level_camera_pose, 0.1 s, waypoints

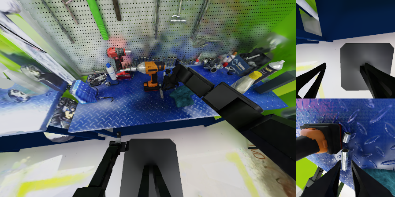R 113 483 362, -46 88 -12, 87 47 12, 26. L -222 778 24, 1 95 30, 100 0 -1, 99. Base. Camera 520, 0 86 50, 100 1 0
R528621341454588488587547512026 L445694256501595530600500499099 B500500500

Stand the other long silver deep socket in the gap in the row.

R528621341454588490588547511026 L445694256501595530600500498099
